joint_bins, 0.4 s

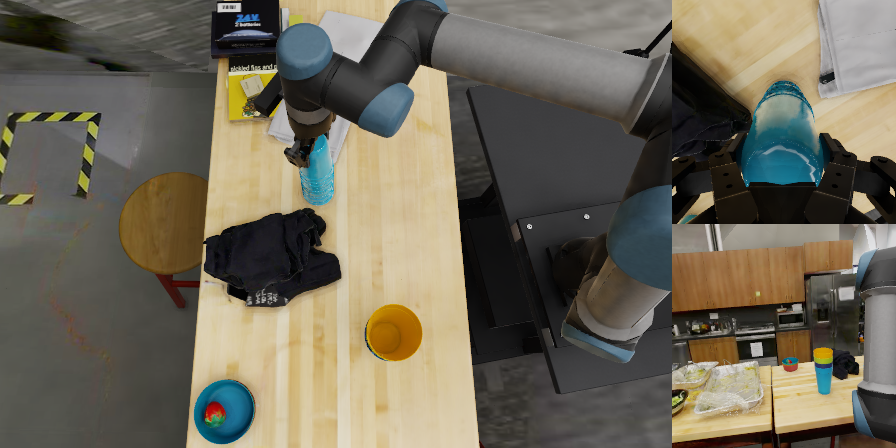R joints -220 -70 84 -104 -90 2, 562 -301 225, 0 1 -100, -68 -74 0, 57. Camera 591 101 1026, -5 -29 -96, -98 18 0

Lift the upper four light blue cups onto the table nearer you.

128 126 119 139 128 128 51
